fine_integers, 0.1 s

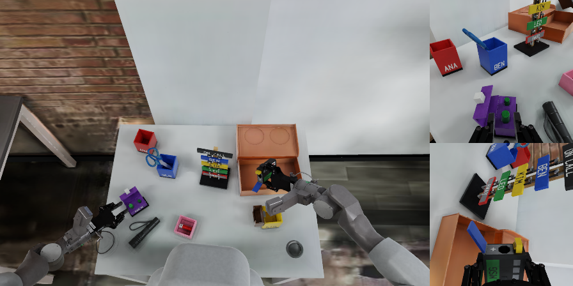R 427 -189 154, 53 65 -54, 60 15 78, 56. L 315 314 84, 67 -67 -33, -71 -70 -2, 28. Camera 15 -21 1214, 45 1 -89, 2 -100 0
42734,-18931,15402,13399,22658,14320,5594,31486,31445,8427,20817,-8867,14828,2761

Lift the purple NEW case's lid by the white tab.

42744,-18948,15412,13404,22663,14322,1474,31626,31178,7735,20917,-8753,14595,2864
